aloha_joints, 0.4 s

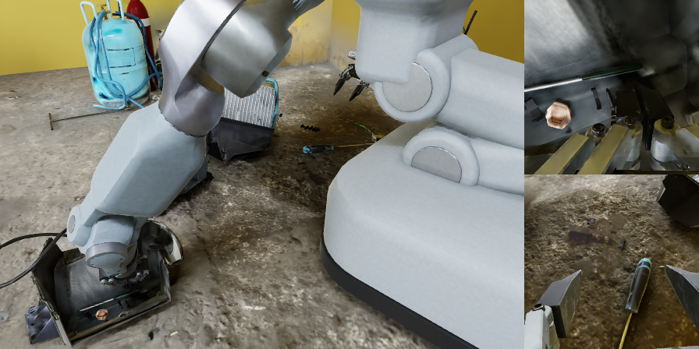R joints -71 18 3 86 27 17 -55, 310 -309 214, 13 72 -68, 98 -18 0, 70. L joints 78 -25 0 -56 -41 -5 33, 268 570 41, 38 -23 -90, -51 -86 0, 2. Camera -345 839 690, 57 -64 -52, -75 -66 0
[1.360, -0.434, 0.004, -0.983, -0.708, -0.084, 0.577, 0.02, -1.233, 0.318, 0.060, 1.494, 0.475, 0.298, -0.965, 0.69]

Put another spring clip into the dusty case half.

[1.300, -0.488, 0.028, -0.904, -0.673, -0.103, 0.594, 0.00, -1.233, 0.318, 0.060, 1.494, 0.475, 0.298, -0.965, 0.69]
